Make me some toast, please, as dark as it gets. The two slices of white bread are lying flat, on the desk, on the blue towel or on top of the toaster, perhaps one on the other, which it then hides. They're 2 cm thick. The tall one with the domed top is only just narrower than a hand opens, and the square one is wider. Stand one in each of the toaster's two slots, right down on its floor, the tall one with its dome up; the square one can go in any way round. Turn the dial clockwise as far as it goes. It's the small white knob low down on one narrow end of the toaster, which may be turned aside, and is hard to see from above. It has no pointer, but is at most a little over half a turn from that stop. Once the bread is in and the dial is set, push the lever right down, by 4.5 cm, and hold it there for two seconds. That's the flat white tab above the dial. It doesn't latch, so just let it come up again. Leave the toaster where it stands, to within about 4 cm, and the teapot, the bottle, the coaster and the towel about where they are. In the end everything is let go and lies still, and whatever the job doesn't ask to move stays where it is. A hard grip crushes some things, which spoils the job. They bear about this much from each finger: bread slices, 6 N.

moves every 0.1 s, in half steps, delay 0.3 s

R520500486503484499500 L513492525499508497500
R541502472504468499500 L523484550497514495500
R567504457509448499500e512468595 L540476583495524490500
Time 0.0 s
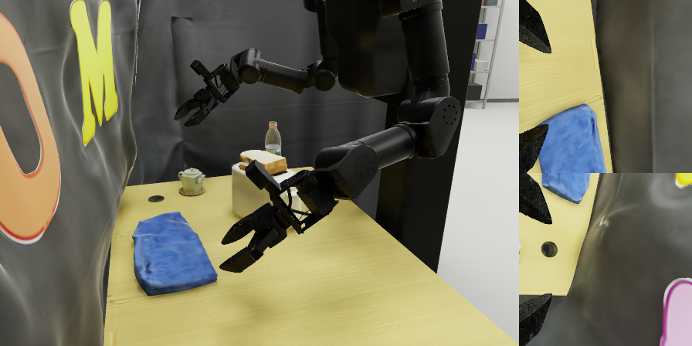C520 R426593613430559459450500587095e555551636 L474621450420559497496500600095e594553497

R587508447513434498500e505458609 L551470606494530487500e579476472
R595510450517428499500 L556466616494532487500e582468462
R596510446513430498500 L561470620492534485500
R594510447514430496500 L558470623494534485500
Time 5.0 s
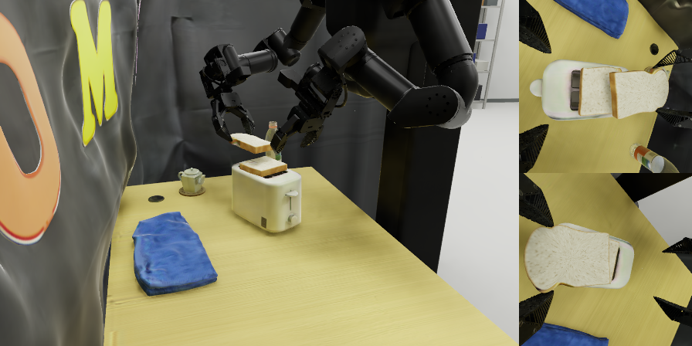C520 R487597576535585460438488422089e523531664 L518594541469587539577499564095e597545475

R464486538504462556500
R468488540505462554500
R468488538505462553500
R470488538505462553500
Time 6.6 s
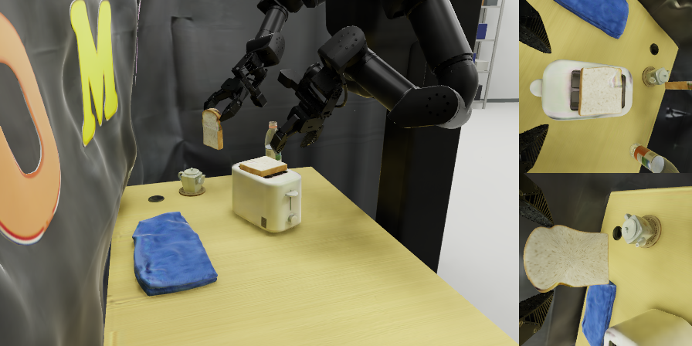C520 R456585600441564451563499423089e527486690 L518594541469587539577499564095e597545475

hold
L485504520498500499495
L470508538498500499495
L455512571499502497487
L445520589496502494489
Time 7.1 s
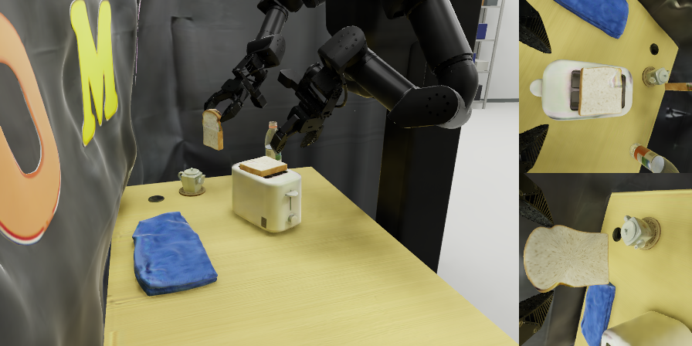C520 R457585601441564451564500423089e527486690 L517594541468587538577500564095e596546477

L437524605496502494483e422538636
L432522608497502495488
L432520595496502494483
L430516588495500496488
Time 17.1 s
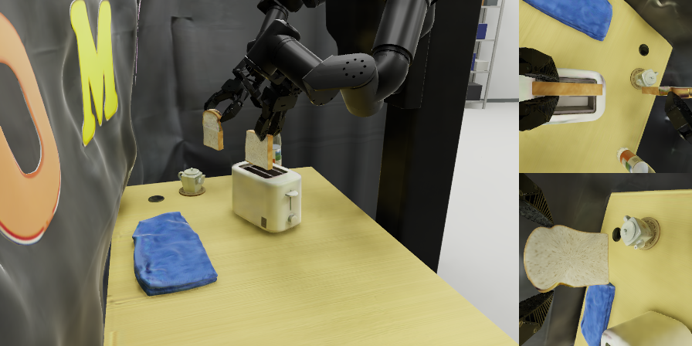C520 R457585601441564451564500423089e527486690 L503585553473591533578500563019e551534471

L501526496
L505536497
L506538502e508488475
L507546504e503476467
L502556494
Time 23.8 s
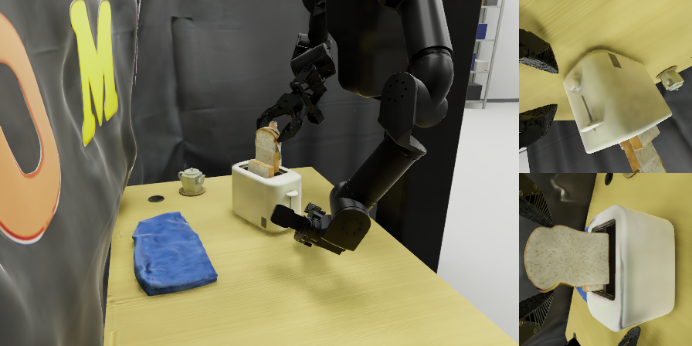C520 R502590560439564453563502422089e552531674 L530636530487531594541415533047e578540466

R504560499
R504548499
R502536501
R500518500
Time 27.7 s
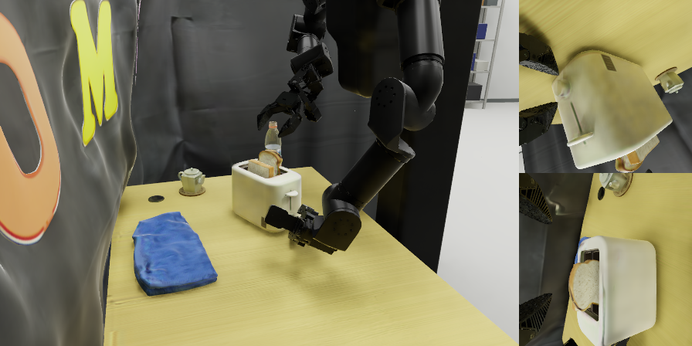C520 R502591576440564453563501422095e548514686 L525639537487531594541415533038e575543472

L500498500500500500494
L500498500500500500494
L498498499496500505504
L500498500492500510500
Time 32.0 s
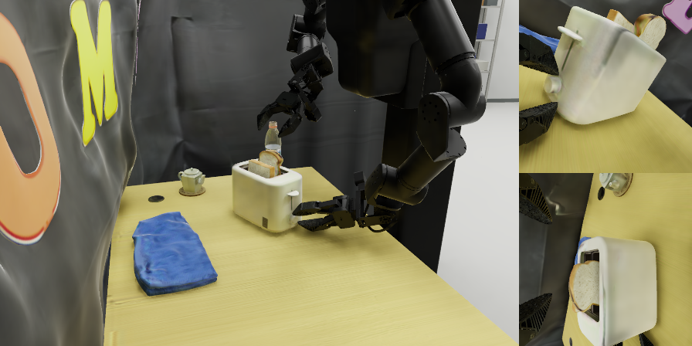C520 R502591576440564453563501422095e548514686 L524640537411532532542584534044e603545478

L497500495
L497500497
L506496489504500495500
L515494480510500489500
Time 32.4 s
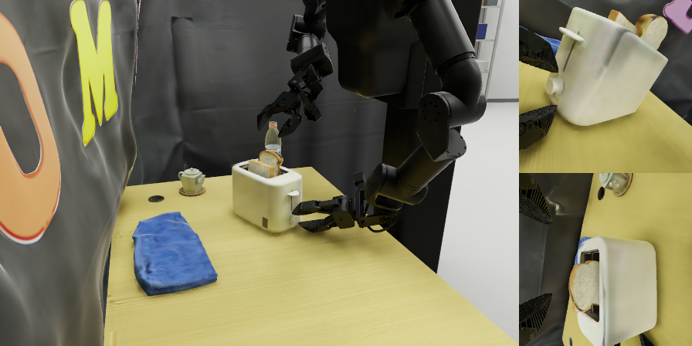C520 R502591576440564453563501422095e548514686 L524640536410532531541584534049e603544477

L517494480535500459500
L516496489557500433500
L497484491562500430500
L489486496562500430500
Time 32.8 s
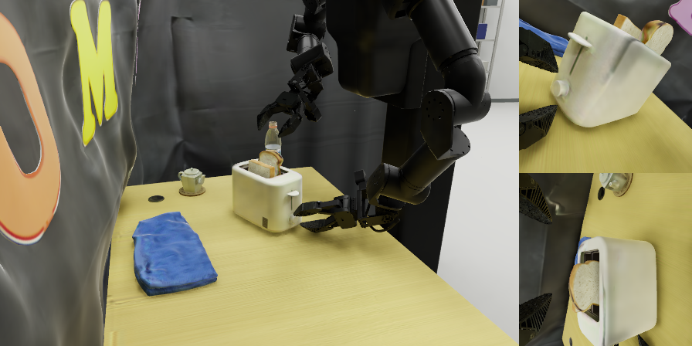C520 R502591576440564453563501422095e548514686 L525639534411534532544582537049e603543475

L487488500562500430500
L487490496562500430500
L487494494560500429500
L487498489558498429500e456526519
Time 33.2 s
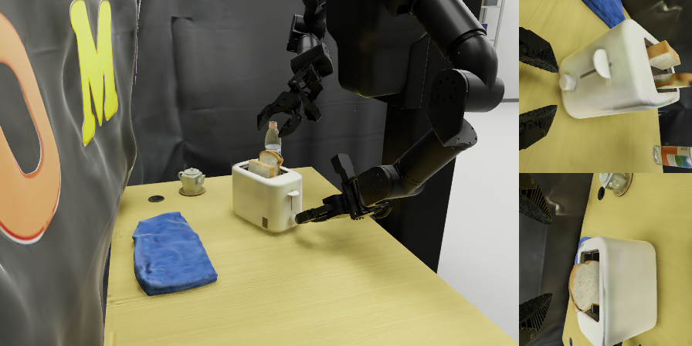C520 R502591576440564453563501422095e548514686 L529640534442559556576515563049e601533461

L487498496560498428500e441542537
L485498495561498426500
L477504501543498449493
L468508506525496470493
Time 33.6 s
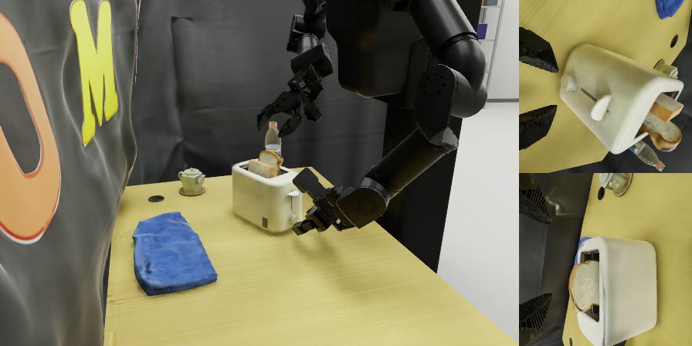C520 R502591576440564453563501422095e548514686 L530638534474549583566446553049e592535461

L482508515511500485494
L482510517
L490504511
L500502506
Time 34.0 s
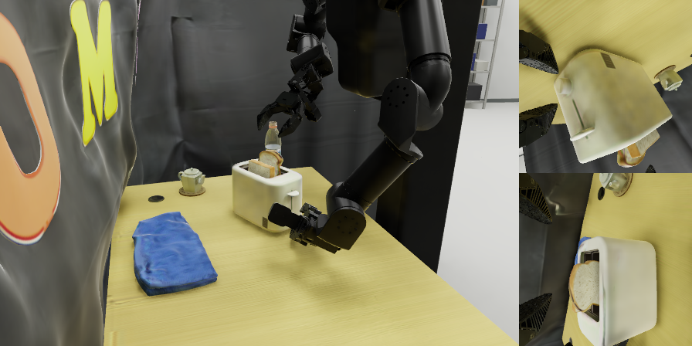C520 R502591576440564453563501422095e548514686 L527638535486531594543416534045e579543471

hold
hold
hold
hold
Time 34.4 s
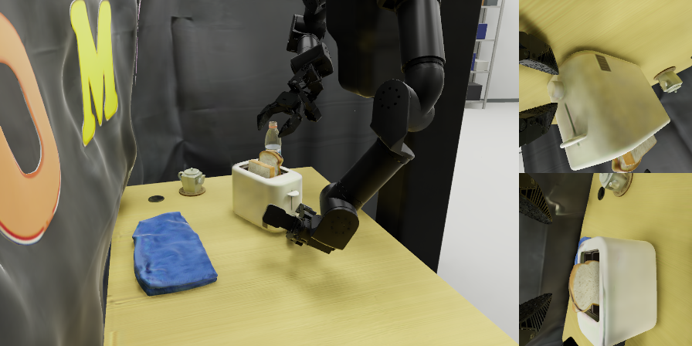C520 R502591576440564453563501422095e548514686 L525639536487531594541415533043e576544473

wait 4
L500500500500500500476
L500500500500500500476
L500500500500500500481
L500500500500500500492
L500500500500500500494
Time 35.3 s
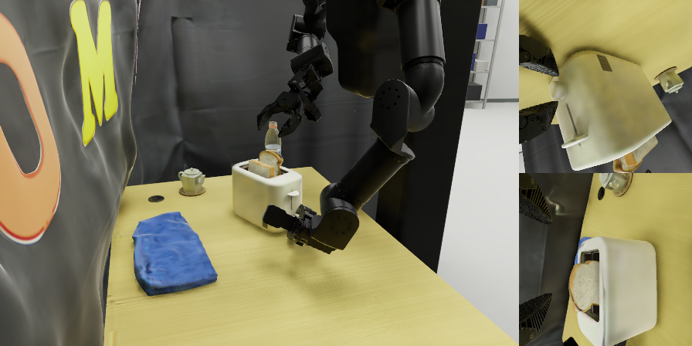C520 R502591576440564453563501422095e548514686 L525639536487531594541415533032e576544473

L500500500500500500494
L500500500500500500494
L500500500496500505504
L498500499492500510500
L497500501483498520500
L500500500478498526500
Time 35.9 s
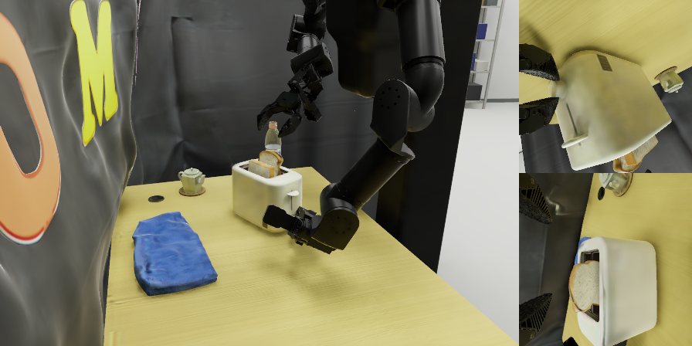C520 R502591576440564453563501422095e548514686 L525639537487531594541415533025e576544473

L500500500468498540500
L498500499458500549500
L502500501457498553500
L503498499457498553500
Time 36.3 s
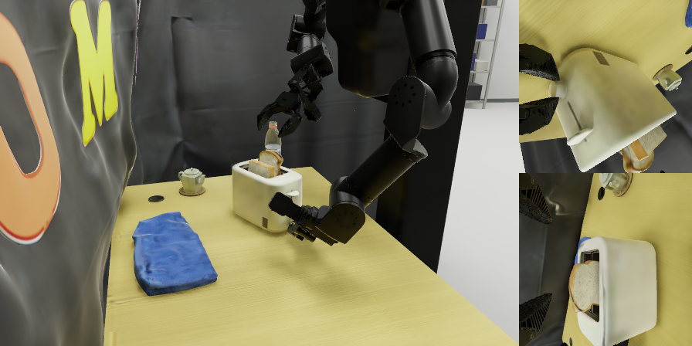C520 R502591576440564453563501422095e548514686 L525639537481541589554429544025e583541467

L504498499457498553500
L504498499457500553500
L506498500457500551500
L506498500458500549500e541504516
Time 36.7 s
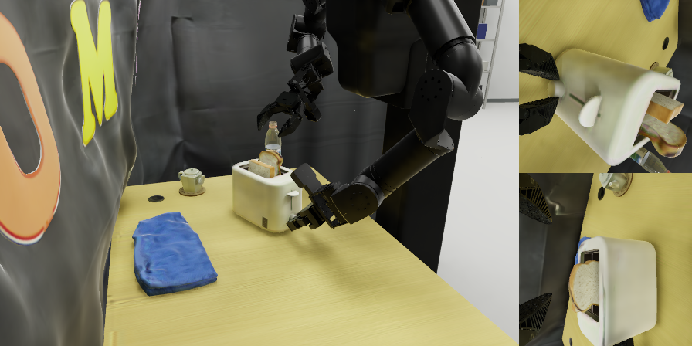C520 R502591576440564453563501422095e548514686 L524640537461556573574472561025e594536462

L506498500457500551500e540510526
L506498502459498552500
L506500502460498550500
L505502504458498549500
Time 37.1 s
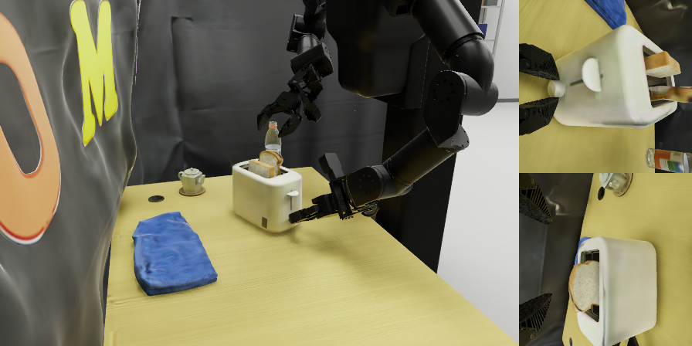C520 R502591576440564453563501422095e548514686 L524640536438557554576524561025e601536463

L506502502457498551500
L506502502457500551500
L506506502476500528500
L506506502494500506500
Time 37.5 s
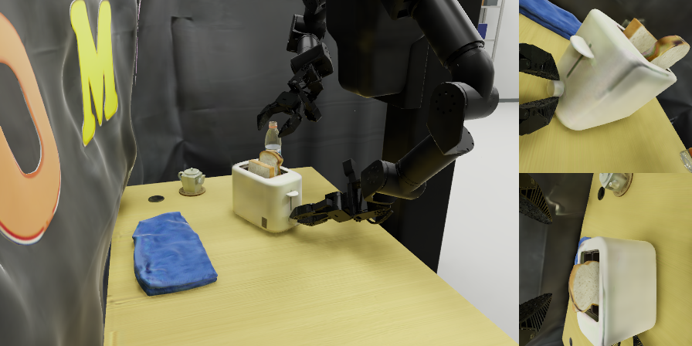C520 R502591576440564453563501422095e548514686 L523639536418543537557568547026e605540471

L504506501
L504506501
L504506501
L504506501
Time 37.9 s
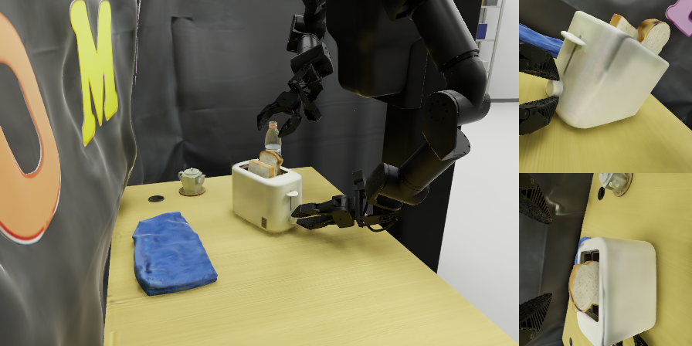C520 R502591576440564453563501422095e548514686 L523639536411532531542583536025e605544478

L504506501
L504506501
L504506501
L504506501
L504506501
L504506501
L504506501
L504506501499500497521
L504506501499500497521
L504504501501500498517
L502500501500500500507
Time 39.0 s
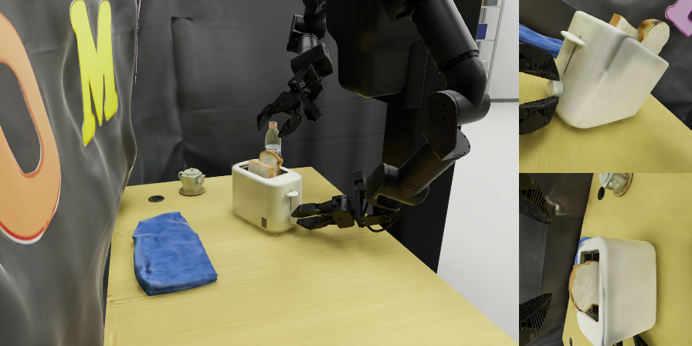C520 R502591576440564453563501422095e548514686 L523639536411532531542583536025e605544478

hold
hold
hold
hold
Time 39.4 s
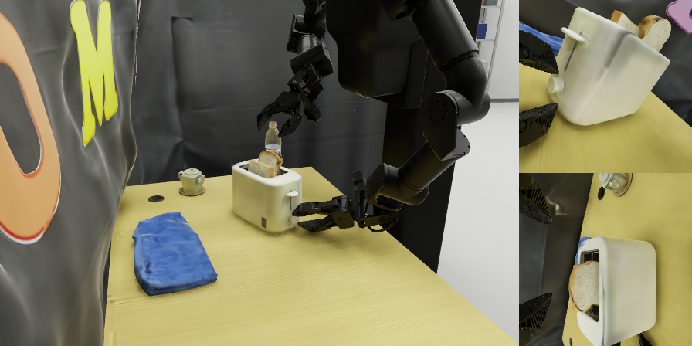C520 R502591576440564453563501422095e548514686 L524640536411533531543583535045e605544478

L515492482
L529488463
L531468460509498480491
L519446468519494462491
L507414479526492454480
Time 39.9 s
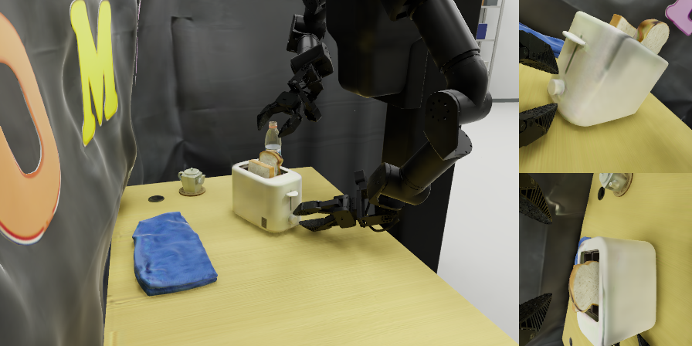C520 R502591576440564453563501422095e548514686 L526639534411533532543583536045e606542475

L504404487529492446484
L495404496531492447477
L489412502531494447484
L473440516529494446486
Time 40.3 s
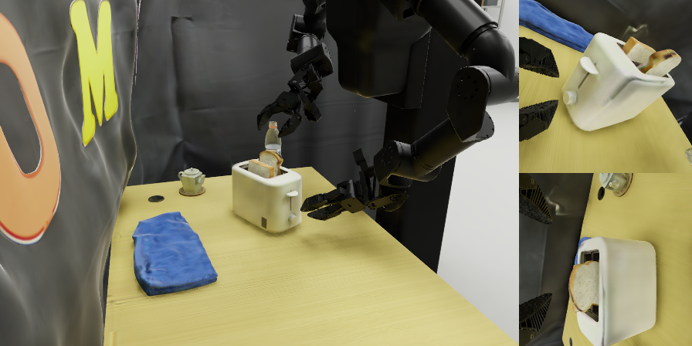C520 R502591576440564453563501422095e548514686 L530631528420550533560565546035e611530462

L455460527527494450493
L450474530520494465495
L452482522514496477500e481538519
L473492512508498490500e493526515
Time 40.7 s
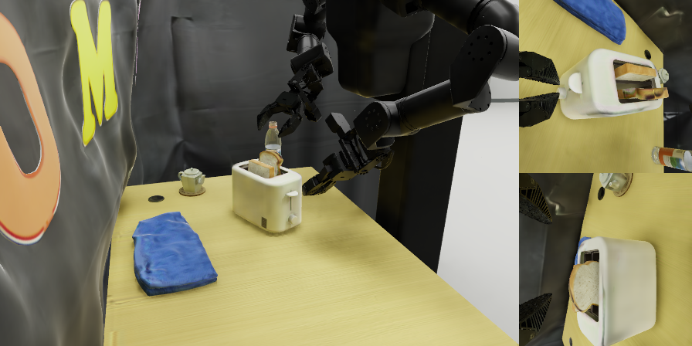C520 R502591576440564453563501422095e548514686 L531617530449574544577517561011e607516449

L481494500
hold
hold
L499512496
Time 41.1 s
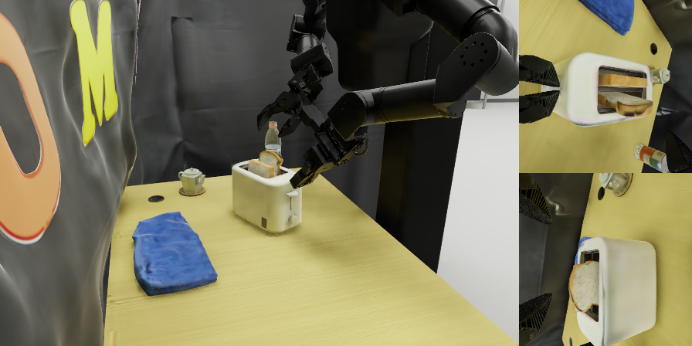C520 R502591576440564453563501422095e548514686 L524614534459576550577500563006e604521451

L501524492
L504538495
L503546497
L504550499
L505552497
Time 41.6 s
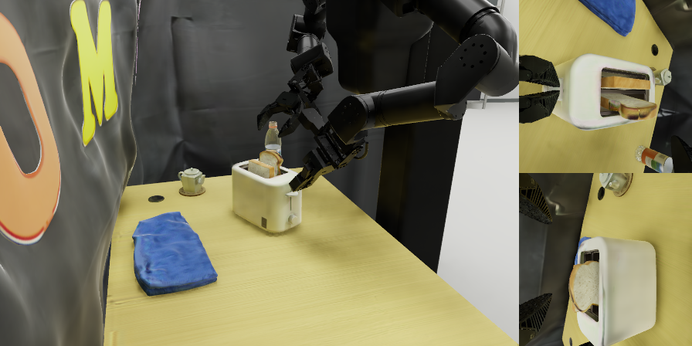C520 R502591576440564453563501422095e548514686 L524616534458576550577501564006e604522452

L505544497
L506536496
L506528496
L506526496
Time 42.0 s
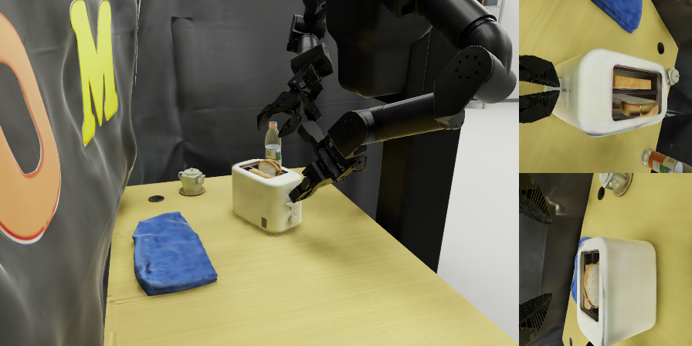C520 R502591576440564453563501422095e548514686 L524625534458576550577501564006e604526455

L506518496
L507516492
L500500500500500500500
L500500500
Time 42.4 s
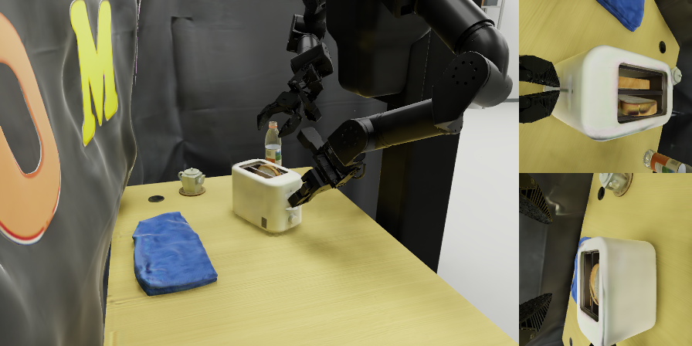C520 R502591576440564453563501422095e548514686 L523628535458575551577500564006e604528457

hold
L503504497
L503504497
L503506497
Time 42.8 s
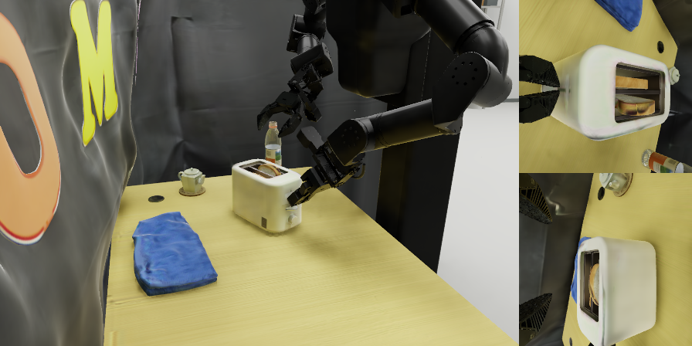C520 R502591576440564453563501422095e548514686 L523627535457574552577500564006e604529457

L504506495
L504508493
L506510494
L504510493
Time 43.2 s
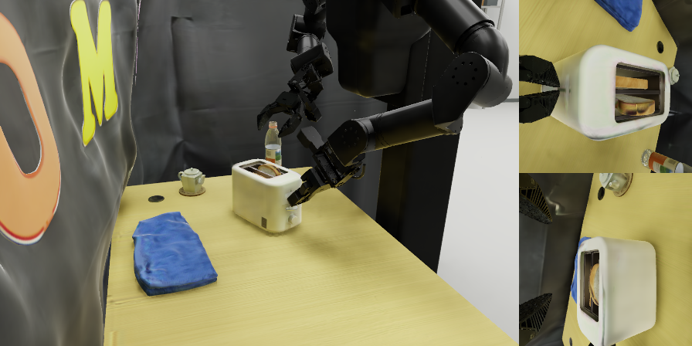C520 R502591576440564453563501422095e548514686 L523628535457574552577500564006e604529457

L504508493
L504506495
L504506495
L504506495
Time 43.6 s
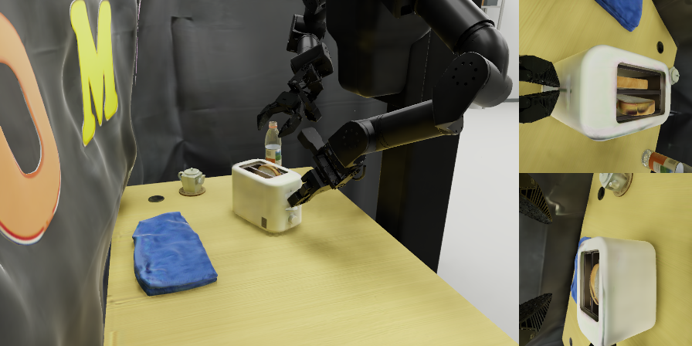C520 R502591576440564453563501422095e548514686 L523628535457574552577501564006e604529457

L504506495
L504506495
L504506495
L504506495
L504506495
L504506495
L504506495
L504506495
L504506495
L504506495
L504506495
L504506495
L504506495
L504506495
L504506495
L504506495
L504506495
L504506495
L504506495
L504506495
L504506495
L504506495
L504506495
L504506495
L504506495
L504506495
L504506495
L504506495
L506484494
L507462492
L503442497
L497436503
L502442494501500503508
L508446488502500501508
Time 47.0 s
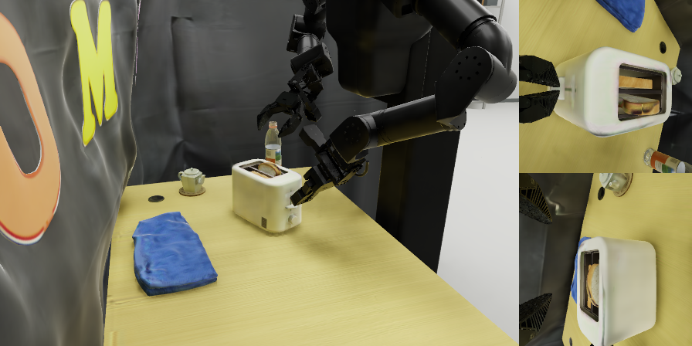C520 R502591576440564453563501422095e548514686 L525626533458575551577500564006e604526455

L521456475502500501525
L525460468501502503521
L534466463501502503533
L531464464501500503524
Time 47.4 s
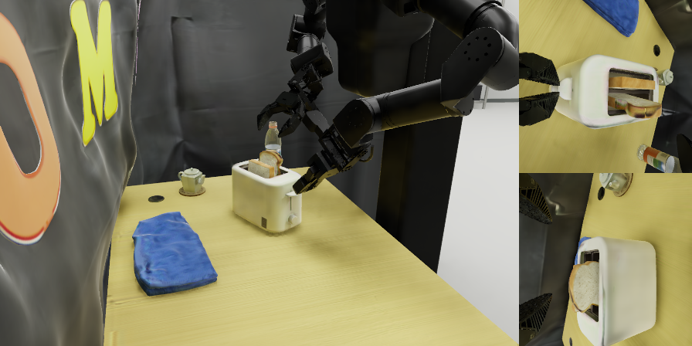C520 R502591576440564453563501422095e548514686 L527615530458576550577500564013e605517449

L519476481502500501516
L504486501502502501507
L496488511
L494488511
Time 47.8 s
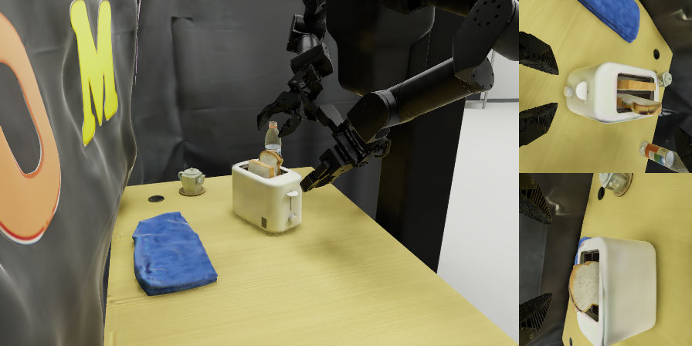C520 R502591576440564453563501422095e548514686 L533610522458576550577501564045e605504443

L492488510
L493490508
L496492507
L496496505
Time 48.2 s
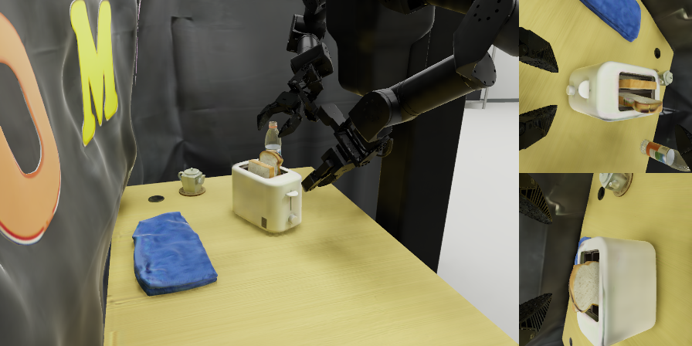C520 R502591576440564453563501422095e548514686 L534610522458576550577500563049e605503442

L497498503
hold
hold
hold
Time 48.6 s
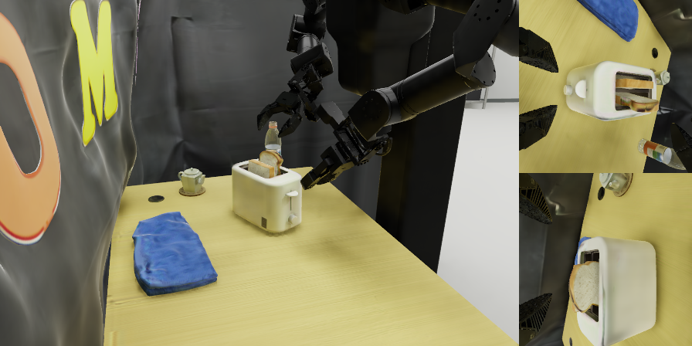C520 R502591576440564453563501422095e548514686 L533609523458575551577500563049e605503442

hold
hold
hold
hold
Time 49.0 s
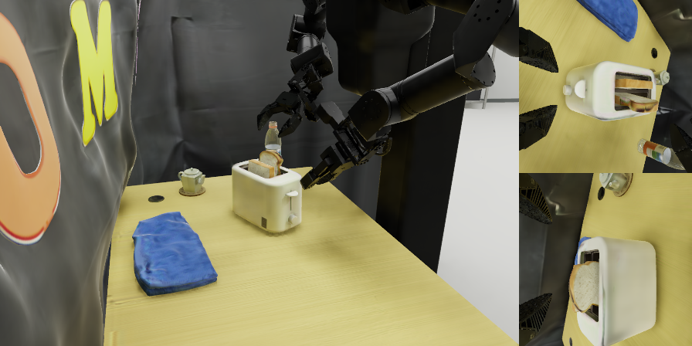C520 R502591576440564453563501422095e548514686 L533609523458575551577500563049e605503442

hold
hold
hold
hold
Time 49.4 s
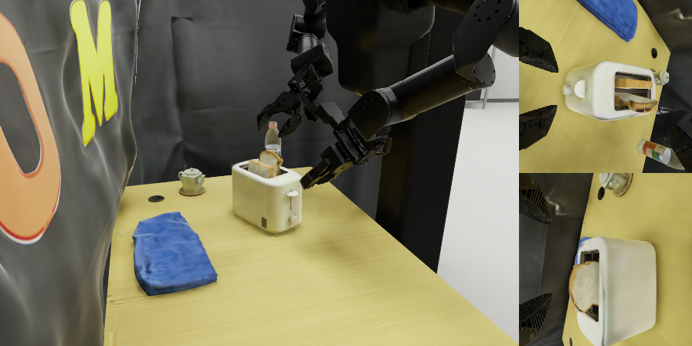C520 R502591576440564453563501422095e548514686 L533609523458575551577500563049e605503442

hold
hold
hold
hold
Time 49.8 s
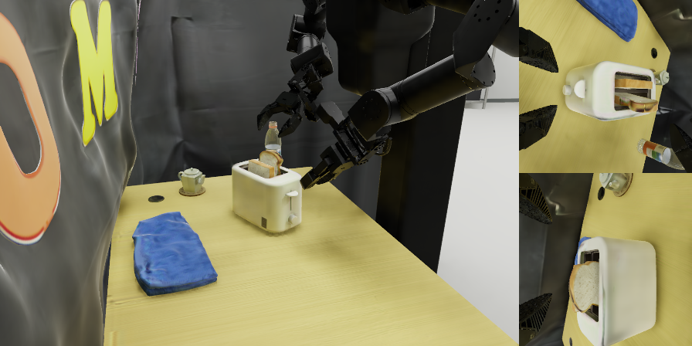C520 R502591576440564453563501422095e548514686 L533609523458575551577500563049e605503442

done
